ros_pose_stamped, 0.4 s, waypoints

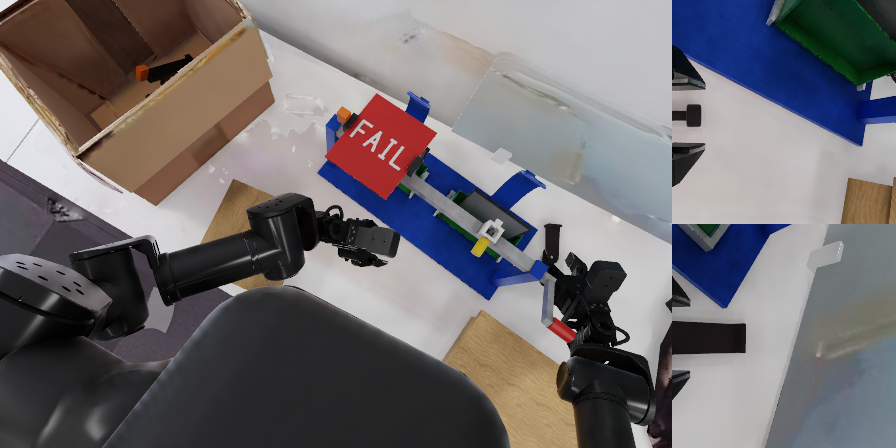R 487 -351 32, 73 29 -62, 37 -93 0, 49. L 321 -8 40, 21 -61 -76, -97 -23 -8, 40. Camera 159 20 966, 17 9 -98, 47 -88 0
right_pose: {position: {x: 0.4871, y: -0.3506, z: 0.0322}, orientation: {x: -0.884, y: -0.173, z: -0.428, w: 0.082}}
right_gripper: {position: 0.0488}
left_pose: {position: {x: 0.3209, y: -0.0085, z: 0.0396}, orientation: {x: 0.727, y: -0.594, z: 0.292, w: 0.183}}
left_gripper: {position: 0.0404}

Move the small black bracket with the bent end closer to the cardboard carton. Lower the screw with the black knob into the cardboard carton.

right_pose: {position: {x: 0.5066, y: -0.3440, z: 0.0195}, orientation: {x: -0.883, y: -0.172, z: -0.429, w: 0.081}}
right_gripper: {position: 0.0496}
left_pose: {position: {x: 0.3251, y: -0.0234, z: 0.0216}, orientation: {x: 0.727, y: -0.594, z: 0.292, w: 0.183}}
left_gripper: {position: 0.0395}
